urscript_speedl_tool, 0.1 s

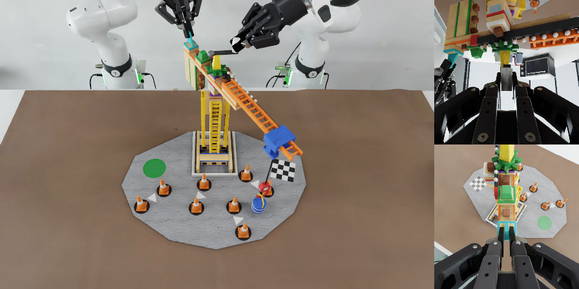R -60 489 723, 30 84 -46, -84 1 -53, 10. L 61 440 612, -77 61 -18, 23 1 -97, 17. Camera 890, 3 81 59, 100 -3 0

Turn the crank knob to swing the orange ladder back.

speedl(in_tool([0.001, 0.005, 0.000, 0.00, 0.00, 0.00]), a=5) # right
rq_move(225) # right
speedl(in_tool([-0.002, -0.038, 0.002, 0.00, 0.00, 0.00]), a=5) # left
rq_move(237) # left
